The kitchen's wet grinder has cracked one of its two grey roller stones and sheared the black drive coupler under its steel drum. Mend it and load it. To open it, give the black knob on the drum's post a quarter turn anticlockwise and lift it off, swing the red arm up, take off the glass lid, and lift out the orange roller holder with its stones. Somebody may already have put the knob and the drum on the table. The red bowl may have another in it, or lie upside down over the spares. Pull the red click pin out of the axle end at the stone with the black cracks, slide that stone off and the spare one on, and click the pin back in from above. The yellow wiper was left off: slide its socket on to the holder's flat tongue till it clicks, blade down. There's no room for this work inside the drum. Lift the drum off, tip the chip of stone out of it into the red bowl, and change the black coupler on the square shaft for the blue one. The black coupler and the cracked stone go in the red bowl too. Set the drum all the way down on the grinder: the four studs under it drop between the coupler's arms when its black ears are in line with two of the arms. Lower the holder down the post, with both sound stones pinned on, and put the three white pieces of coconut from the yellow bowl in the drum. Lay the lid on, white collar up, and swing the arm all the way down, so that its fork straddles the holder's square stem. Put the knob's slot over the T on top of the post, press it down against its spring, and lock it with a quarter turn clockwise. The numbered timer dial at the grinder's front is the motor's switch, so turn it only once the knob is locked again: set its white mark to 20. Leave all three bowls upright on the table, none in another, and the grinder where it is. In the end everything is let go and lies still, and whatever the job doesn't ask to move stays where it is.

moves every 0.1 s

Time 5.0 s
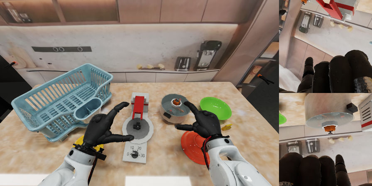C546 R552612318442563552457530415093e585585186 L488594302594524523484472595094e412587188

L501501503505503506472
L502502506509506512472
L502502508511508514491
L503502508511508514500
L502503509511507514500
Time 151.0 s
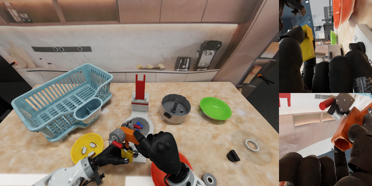C546 R497592288411523540500587450026e598579212 L490620281580446475552543574012e401582209

L497491502498499497492
L496491501498499497492
L496492501498499497492
L497493501
L498495501
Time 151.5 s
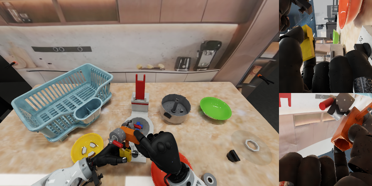C546 R497592288411522540499587450026e598579211 L489616281578441478553543573012e400581208

L499497502
L500498502
L500498502
L500498502
L500498502
L499498501
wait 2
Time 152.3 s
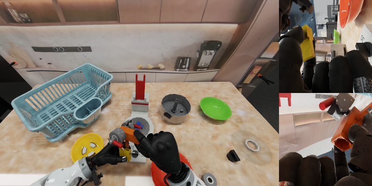C546 R497592288411522540499587450026e597579211 L489616282578441478553543573012e399581208

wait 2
L500497502
L500495503
L500495503
L500496503
L500496502
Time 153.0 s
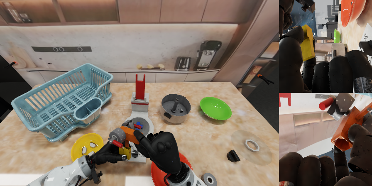C546 R497592288411522540499587450026e597579211 L489614283578441478553543573012e399581208

L500496502
L500496503
L499496503
L499495504
L500494504
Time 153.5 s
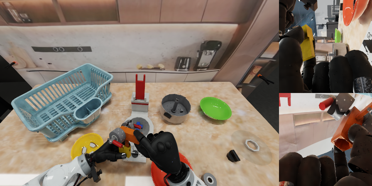C546 R497592288411522540499587450026e597579211 L489612284578441478553543573012e398580209

L500495503
L500495503
L500494504
L500495503
L500496503
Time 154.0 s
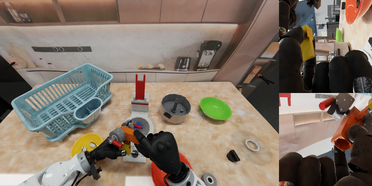C546 R497592288411522540499587450026e597579211 L489610285578441478553543573012e397579209

L500495503
L500495503
L500495503
L500494504
L500495503
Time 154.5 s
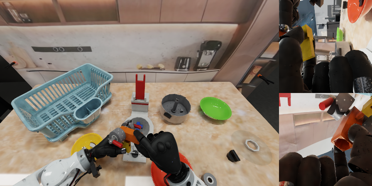C546 R497592288411522540499587450026e597579211 L489608286578441478553543573012e397579210

L500495503
L500494504
L500494503
L500497502
L500498501
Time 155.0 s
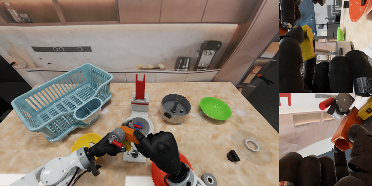C546 R497592288411522540499587450026e597579211 L489606287578441478553543573012e396578210

L500498501
L500498501
L500498501
hold
hold
L500499501501500500526
L500499501501500500526
L500500501501500500516
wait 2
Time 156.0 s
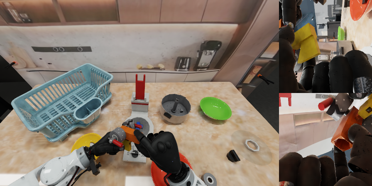C546 R497592289411522540499587450026e597579211 L489605288578441478553542574030e397579210

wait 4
L494511497
L488522495
L486529495
L486530495
R507505504494505497490 L479519497503501505500
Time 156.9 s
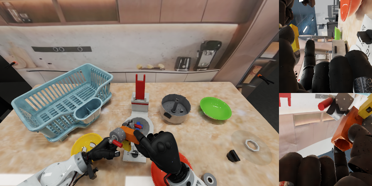C546 R498593289412524541500586449026e598578211 L483616285578442476553542574030e398579210

R513510508489510494490 L472509500508501510500
R516510509487511493490 L471493505512501513500
R515508509487511493490 L476483507513501513500
R515508509487511493490 L478478507514502512500
R515508509487510494490 L478479506514502513500
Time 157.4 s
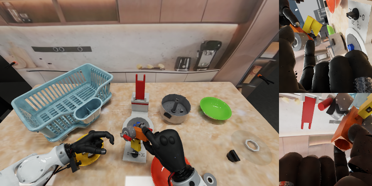C546 R505599293424544548498572431026e603574207 L471612287587465465547536580030e390571210

R515508510488510493490 L478480506514501513500
R515508510488511493490 L478480505513502512500
R515507510488511493490 L477482504512502513500
R514507509488510493490 L476482505513501513500
R514507510488510493490e498502500 L477483505513502513500
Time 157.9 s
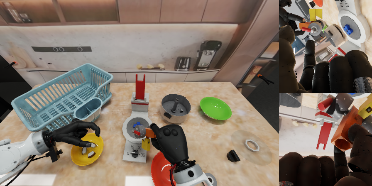C546 R514606298444568547491552415026e605572209 L458601291590499457542525587030e380557210

R514507510487510493490e495506500 L477484504513502513500
R515507512487511494490 L476483505514502513500
R514506512488511494490 L476484504514502513500
R513505512489511493490 L486490502507501507500
R512507511488511493490e485513508 L497497499
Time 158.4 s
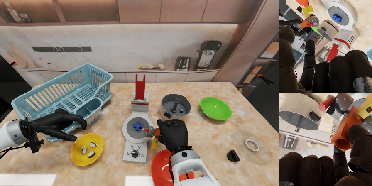C546 R522612303462584539479533408026e603573214 L448595293587524457540515590030e375545209

R512507512488510493490e481517505 L501501498
R515509513488512494490
R516509514488512493490
R515508514488511493490
R514509513488511493490e473516510
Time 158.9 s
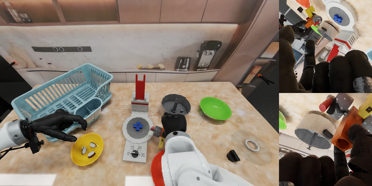C546 R530618308482596521463513408026e593579222 L448595293587524457541515590030e375545209

R515509514488511493490e468519507
R514515511488511495490
R513516510491509495490
R510514508493507496490
R506508506496504497490e484508499
